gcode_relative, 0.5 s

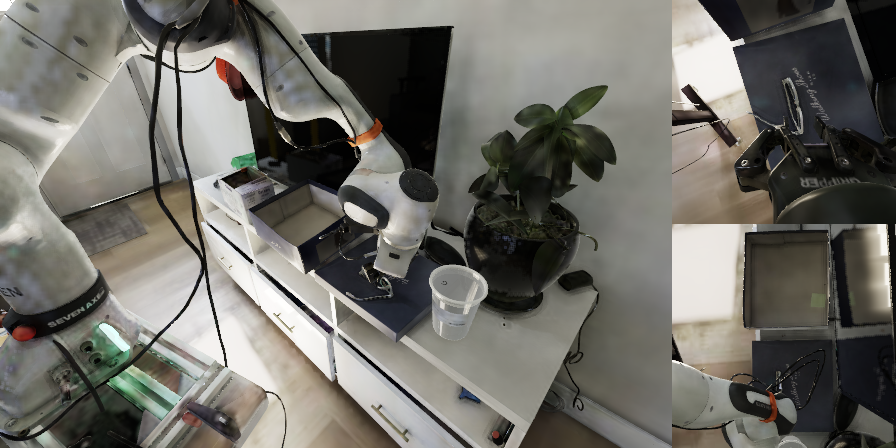R 463 -379 85, 28 26 -92, 79 -61 6, 48. Camera -97 -589 633, 72 44 -54, 48 -88 -8

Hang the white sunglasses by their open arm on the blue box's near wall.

G91 G1 X1.0 Y0.9 Z-11.4 A0.2 B-0.1 C0.0 S36.8
